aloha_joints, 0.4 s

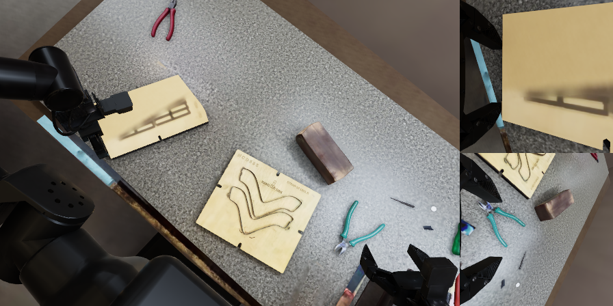R joints 1 -40 -7 -131 3 69 62, 436 -281 119, 47 43 -77, 69 -72 2, 103. L joints -25 108 -67 -123 88 53 8, 99 502 -1, -19 7 -98, -33 -94 -1, 103. Camera 204 34 930, 16 15 -98, 69 -72 0
[-0.432, 1.885, -1.170, -2.145, 1.532, 0.920, 0.132, 1.00, 0.018, -0.691, -0.117, -2.295, 0.054, 1.202, 1.074, 1.00]

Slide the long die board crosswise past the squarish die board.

[-0.443, 1.770, -1.029, -2.037, 1.386, 1.029, -0.021, 1.00, -0.307, -0.963, 0.475, -2.245, 0.153, 1.062, 1.272, 1.00]
